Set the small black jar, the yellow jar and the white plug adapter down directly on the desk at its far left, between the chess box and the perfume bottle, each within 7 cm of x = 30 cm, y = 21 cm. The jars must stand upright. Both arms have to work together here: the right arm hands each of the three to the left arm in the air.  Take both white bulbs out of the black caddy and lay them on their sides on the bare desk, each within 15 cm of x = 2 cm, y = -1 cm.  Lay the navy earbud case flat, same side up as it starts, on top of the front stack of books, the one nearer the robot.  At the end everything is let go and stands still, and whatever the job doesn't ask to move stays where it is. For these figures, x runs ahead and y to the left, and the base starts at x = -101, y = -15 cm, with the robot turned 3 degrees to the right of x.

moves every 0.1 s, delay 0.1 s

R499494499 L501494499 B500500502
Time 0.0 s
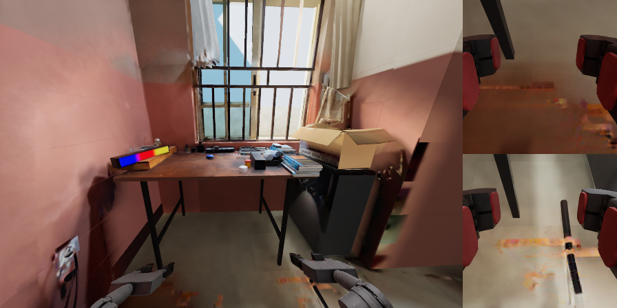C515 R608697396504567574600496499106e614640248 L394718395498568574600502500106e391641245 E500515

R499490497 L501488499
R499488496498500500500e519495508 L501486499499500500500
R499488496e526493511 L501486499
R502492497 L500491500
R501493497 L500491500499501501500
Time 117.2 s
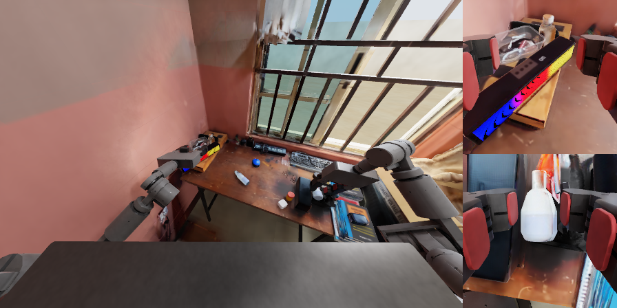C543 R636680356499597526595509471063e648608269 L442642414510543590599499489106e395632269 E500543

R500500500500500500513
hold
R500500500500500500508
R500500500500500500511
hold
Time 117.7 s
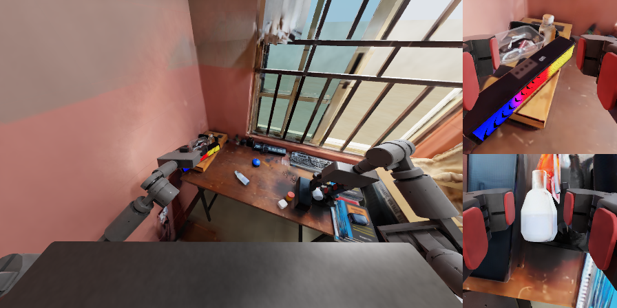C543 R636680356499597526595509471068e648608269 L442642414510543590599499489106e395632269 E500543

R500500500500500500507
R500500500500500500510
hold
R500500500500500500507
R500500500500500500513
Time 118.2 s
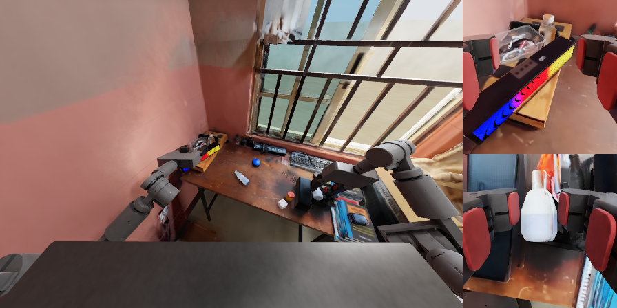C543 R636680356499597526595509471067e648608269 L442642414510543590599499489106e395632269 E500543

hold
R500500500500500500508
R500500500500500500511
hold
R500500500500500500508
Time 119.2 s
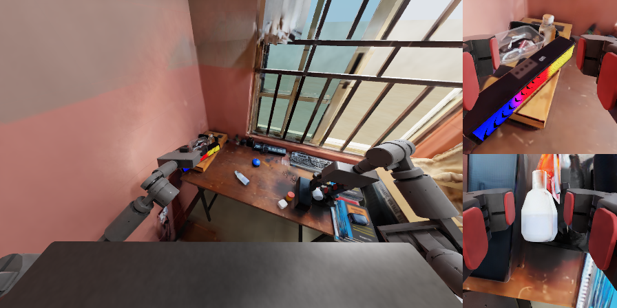C543 R636679356499597526595509471067e648608269 L442642414510543590599499489106e395632269 E500543

R500499500500500500509
R500500500500500500511
hold
R500500500500500500510
R500499500500500500506
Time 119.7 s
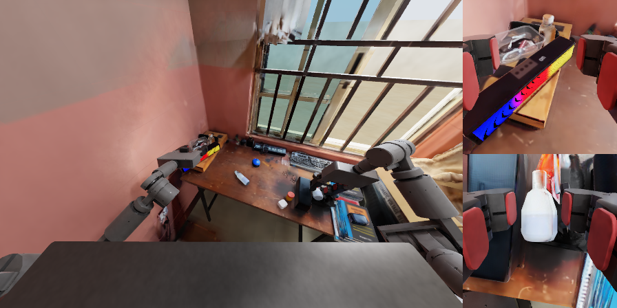C543 R636679356499597526595509471072e648608269 L442642414510543590599499489106e395632269 E500543

hold
R500500500500500500511
R500500500500500500505
hold
R500500500500500500512
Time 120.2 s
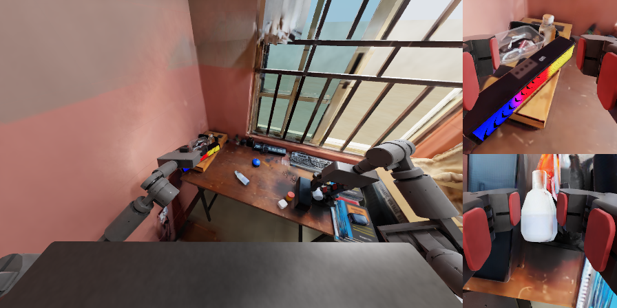C543 R636679356499597526595509471064e648608269 L442642414510543590599499489106e395632269 E500543

R500500500500500500507
hold
R500500500500500500512
R500500500500500500506
hold
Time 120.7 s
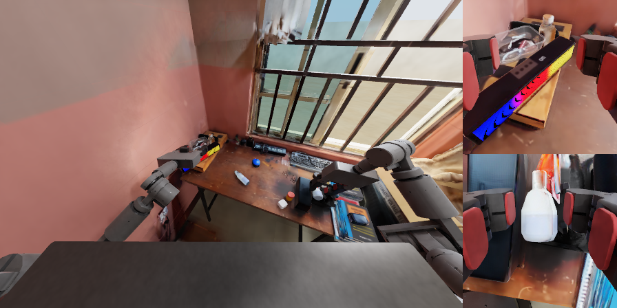C543 R636679356499597526595509471064e648608269 L442642414510543590599499489106e395632269 E500543

R500500500500500500512
R500500500500500500505
hold
R500500500500500500513
hold
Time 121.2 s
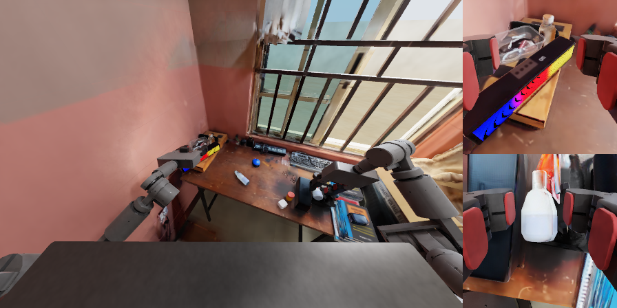C543 R636679356499597526595509471073e648608269 L442642414510543590599499489106e395632269 E500543

hold
R500500500500500500512
R500500499500500500505
hold
R500500500500500500513
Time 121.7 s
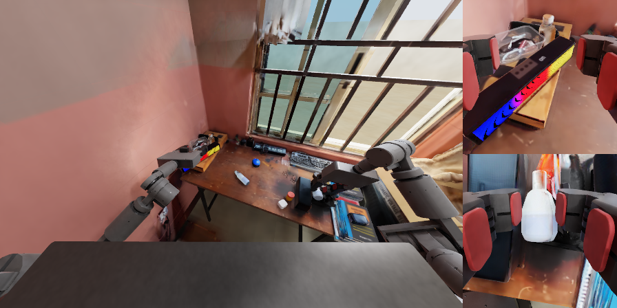C543 R636679356499597526595509471063e648608269 L442642414510543590599499489106e395632269 E500543

R500500500500500500505
hold
R500500500500500500513
hold
hold
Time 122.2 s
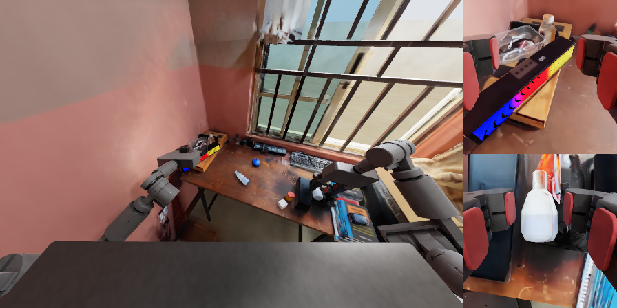C543 R636679356499597526595509471062e648608269 L442642414510543590599499489106e395632269 E500543

R500500500500500500514
hold
hold
R500500500500500500513
hold
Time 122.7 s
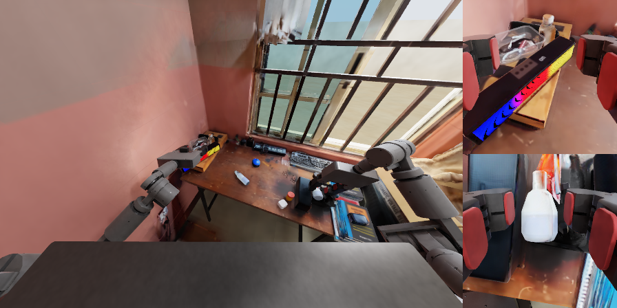C543 R636679356499597526595509471073e648608269 L442642414510543590599499489106e395632269 E500543

hold
R500500500500500500510
hold
hold
R500500500500500500512
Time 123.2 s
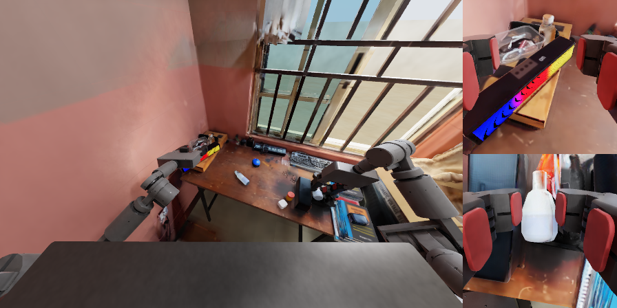C543 R636679356499597526595509471063e648608269 L442642414510543590599499489106e395632269 E500543

R500501502
R500502503
R500502502500500500514
R500503501500500500493
R500503501500500500493
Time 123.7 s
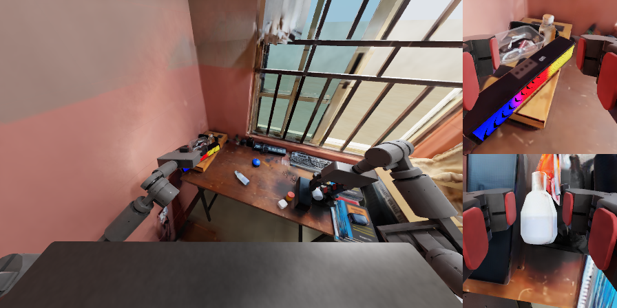C543 R636680357499597526595509471061e647608270 L442642414510543590599499489106e395632269 E500543

R500503502500500500493
R499504501500500500493
R500504501500500500493
R500503501500500500493
R499502502500500499493
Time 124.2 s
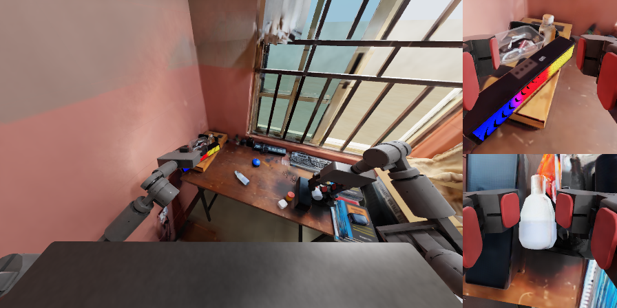C543 R636681358499597526595509471030e647608270 L442642414510543590599499489106e395632269 E500543

R499502501500500499495
R499503501500500500495
R499503501500500501495
R499504501500500500495
R500503501500500500495
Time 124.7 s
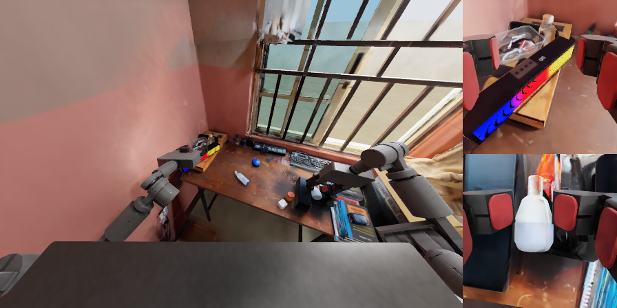C543 R636683358500597526596508472018e647609270 L442642414510543590599499489106e395632269 E500543

R499503499499500500495
hold
hold
R500501500500500500507
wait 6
R501500499
R503500498500500499500
R503501497
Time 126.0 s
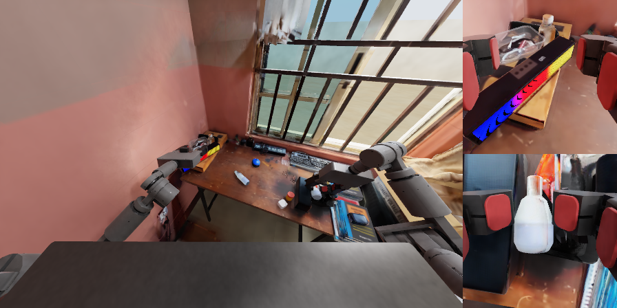C543 R636683358500597526596508472014e646609270 L442642414510543590599499489106e395632269 E500543

R503501498499500498500
R503501498
R503501498499500498500
R503501498499500497500
R502501498
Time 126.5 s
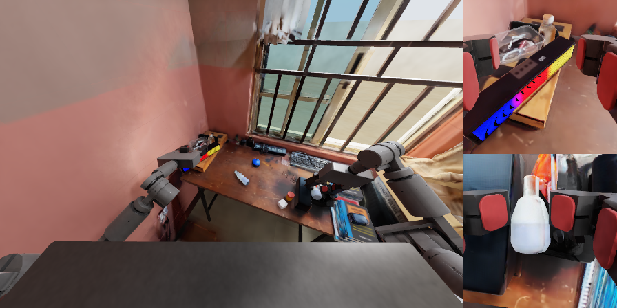C543 R637683358503597525596505471013e646608270 L442642414510543590599499489106e395632269 E500543

R501501498
R501501498
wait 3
R500500499
R500498499
R501498498
R502498499
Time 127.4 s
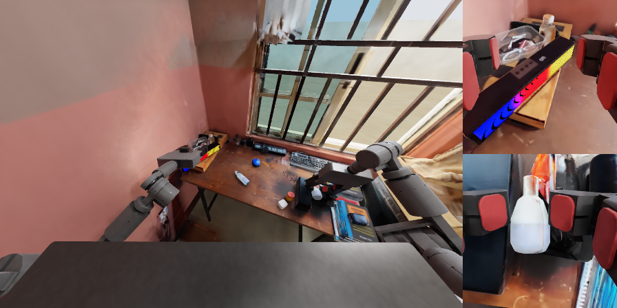C543 R638683358504597525596503471014e646608271 L442642414510543590599499489106e395632269 E500543

R503499499
R503500499
R503500498
R503500499
R504501499
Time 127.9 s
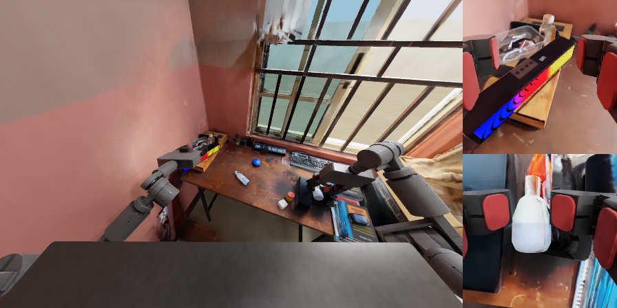C543 R639683357504597525596503471016e646608271 L442642414510543590599499489106e395632269 E500543

R504501499
R503501498
R503500498
R502500499
hold
